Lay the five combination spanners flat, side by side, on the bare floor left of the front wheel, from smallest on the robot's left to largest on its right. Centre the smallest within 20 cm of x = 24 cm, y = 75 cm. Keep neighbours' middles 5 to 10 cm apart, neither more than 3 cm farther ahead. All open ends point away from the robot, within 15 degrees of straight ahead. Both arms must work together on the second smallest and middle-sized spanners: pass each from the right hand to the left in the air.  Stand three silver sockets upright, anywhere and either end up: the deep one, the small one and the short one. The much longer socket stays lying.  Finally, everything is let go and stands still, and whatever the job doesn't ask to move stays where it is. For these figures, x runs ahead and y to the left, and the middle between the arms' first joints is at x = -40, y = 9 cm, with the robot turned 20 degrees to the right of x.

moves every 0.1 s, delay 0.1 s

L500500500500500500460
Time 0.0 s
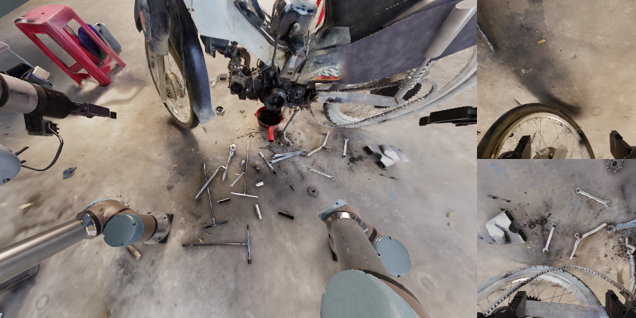C566 R639589317506587548400502509088 L369591335502587548400498508087

L500500500500500500460
L500500500500500500460
hold
L500500500500500500460
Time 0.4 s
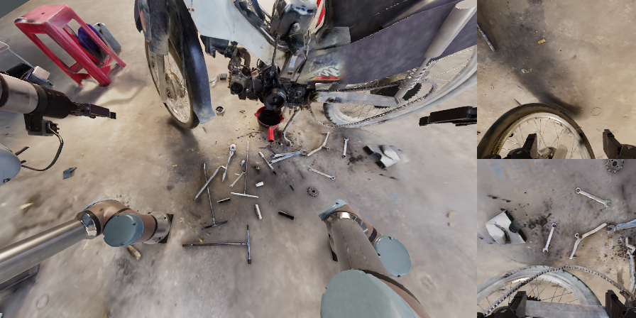C566 R639589317506587548400502509088 L369591335502587548400498508061

L500500500500500500467
L500500500500500500480
L500500500500500500481
L500500500500500500489
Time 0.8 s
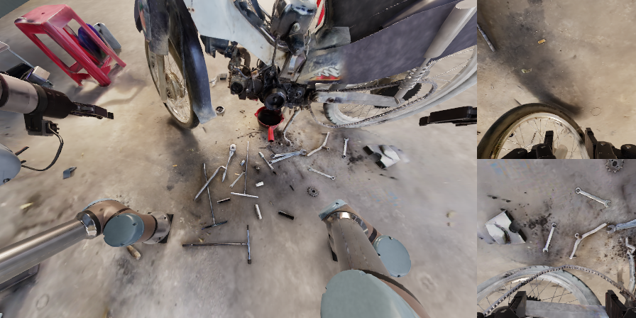C566 R639589317506587548400502509088 L369591335502587548400498508034

hold
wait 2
L509506501498501500500
L535523503493505499500
L570547502485511499500
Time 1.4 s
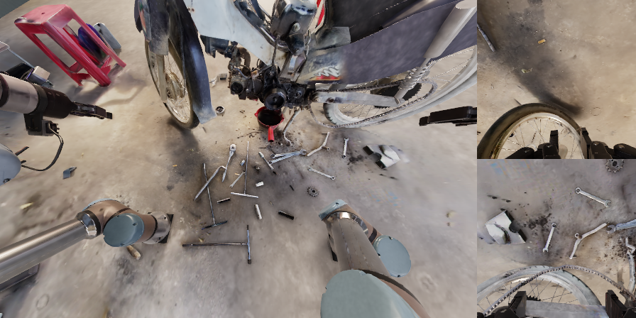C566 R639589317506587548400502509088 L370591336502588548400498508027

L607572494476516500500
L594564492479514500500
L612577477474516503500
L582558479481512503500
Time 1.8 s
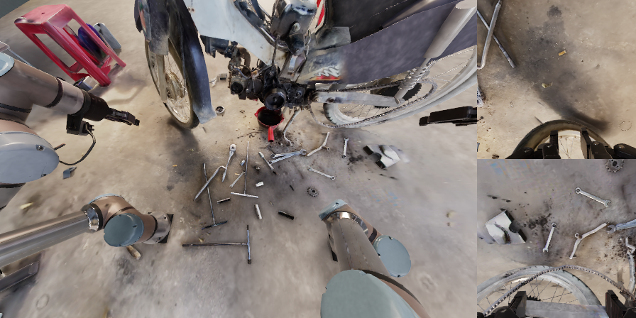C566 R639589317506587548400502509088 L390604336507594534402501518027

L595569463477514506500
L597574450476515509500
L577560456481512508500
L571558451482511509500
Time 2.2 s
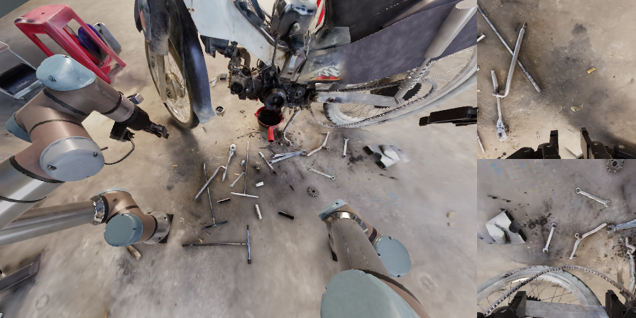C566 R639589317506587548400502509088 L413620329506599515404502529027

L553545458486508508500
L537532469490506506500
L522520479494504504500
L512511488496502502500
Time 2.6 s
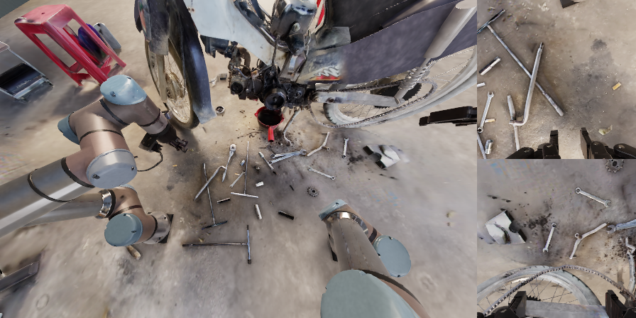C566 R639589317506587548400502509088 L427632320501600502407500537027

L506505494
L503503497
L501501498
hold
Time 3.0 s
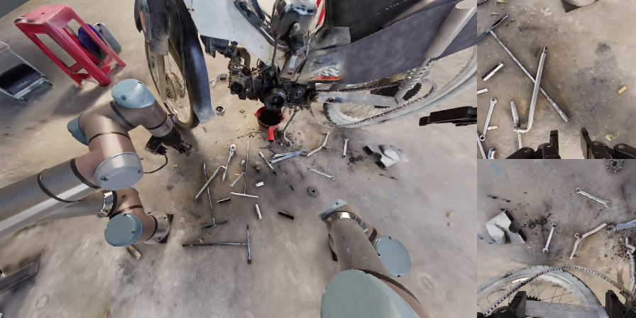C566 R639589317506587548400502509088 L429634318500600500407500538027

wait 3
L509504502501501500500
L532517504501504500500
L566536504501509500500
L600560500501514500500
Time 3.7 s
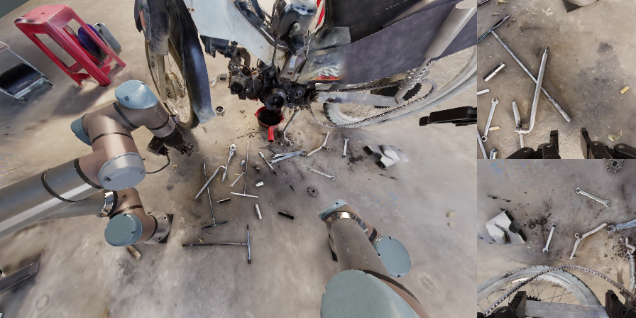C566 R639589317506587548400502509088 L432635318500600500408500539027

L588553499500513500500
L605570489500515500500
L613583477500517500500
L592569479500514500500
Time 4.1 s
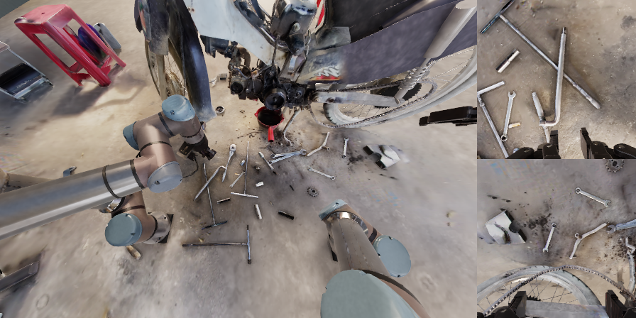C566 R639589317506587548400502509088 L454649318500600500413500549027

L594578469500515500500
L584576465500514500500
L569566467500512500500
L549548475500509499500
